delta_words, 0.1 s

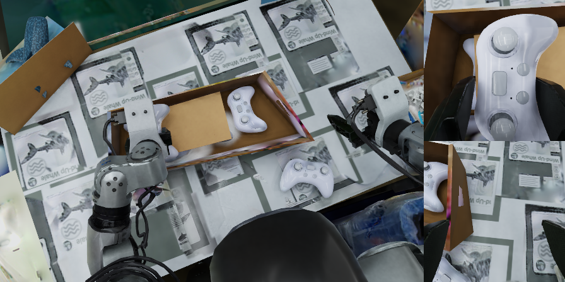R 267 598 233, -34 67 66, 89 2 45, 80. L -122 654 198, -14 81 56, 98 3 20, 52. Camera 771, 0 96 27, 100 0 0

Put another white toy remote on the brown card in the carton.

R right 0 tipaway 0 open 1 L right 4 down 20 away 4 tipnear 3 close 41
